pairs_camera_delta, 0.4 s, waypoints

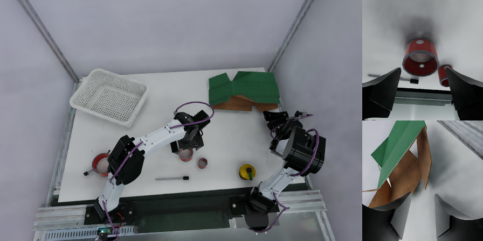R 444 -28 1042, 9 -72 69, 61 59 53, 45. L 25 133 949, -3 32 95, 97 -20 10, 88. Camera 959, 0 -48 -88

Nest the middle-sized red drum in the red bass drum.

R: position x=+0 y=+0 z=+0 rotation rx=+0.0 ry=-0.1 rz=+0.1 grip=+1 | L: position x=+0 y=+8 z=+10 rotation rx=-0.3 ry=+0.0 rz=+0.3 grip=+1
